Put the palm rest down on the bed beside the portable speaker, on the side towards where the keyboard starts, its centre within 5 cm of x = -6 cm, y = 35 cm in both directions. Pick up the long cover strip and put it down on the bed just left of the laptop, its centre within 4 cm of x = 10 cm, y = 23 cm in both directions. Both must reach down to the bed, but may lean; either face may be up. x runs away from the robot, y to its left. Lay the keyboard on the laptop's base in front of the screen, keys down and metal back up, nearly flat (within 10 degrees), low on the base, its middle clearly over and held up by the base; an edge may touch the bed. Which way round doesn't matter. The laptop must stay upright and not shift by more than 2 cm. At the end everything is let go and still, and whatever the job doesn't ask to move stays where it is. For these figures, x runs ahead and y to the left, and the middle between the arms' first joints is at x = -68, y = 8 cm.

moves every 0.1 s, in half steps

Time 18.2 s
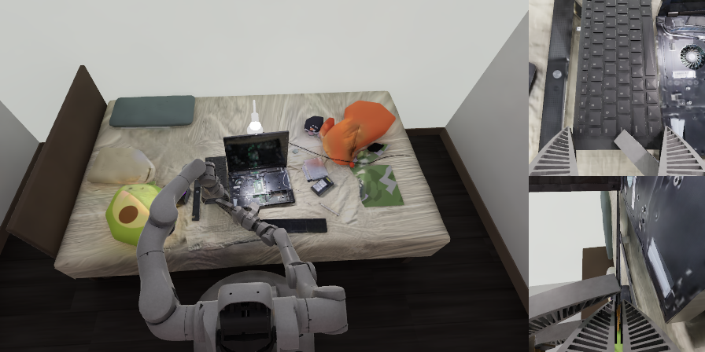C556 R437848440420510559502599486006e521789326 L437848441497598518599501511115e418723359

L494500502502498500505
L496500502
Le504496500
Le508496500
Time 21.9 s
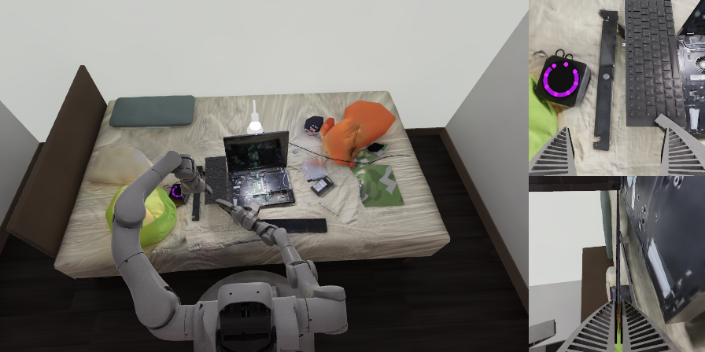C556 R437848440420509559502599487006e522790326 L418827435497598519599501512119e399704351

R496472496510498502495 L487482489500500500495
R491444488522494503495 L469462474500500500489
R489426485532492502495 L456446466500500500489
R495410486538494504495 L446434463500500500489
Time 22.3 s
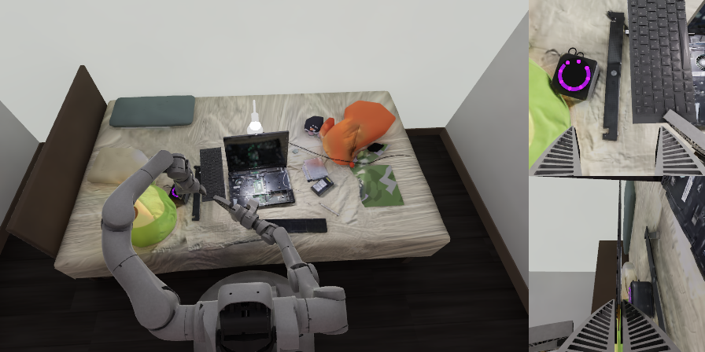C556 R435835439417498556500600504006e524792323 L412819430497598519599500512103e393700346

R501408486540496504495 L444432459500500502489
R509416486536500502495 L457452470500500502489
R513426489532502502495 L473470481500500500489
R513442489526502501495 L481486485500502500489e497474486
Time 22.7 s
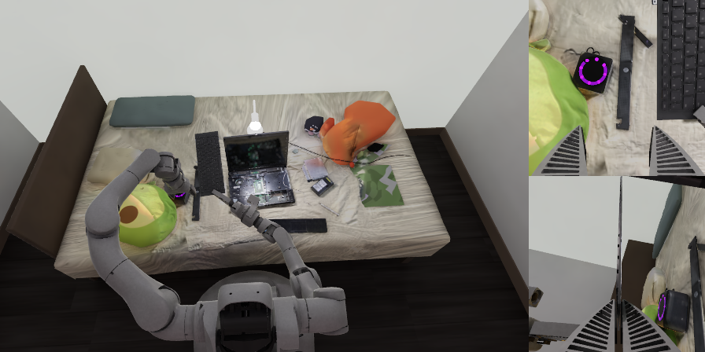C556 R437818437417483554498596528006e526795318 L405811424497598519599501512085e387695340

R517442489526504501495 L488498493500502500489e506478494
R521436489530508501495 L500494510504502500489
R519444489526506501495 L498502510504500502489
R523446487526508501495 L494510504502500502489
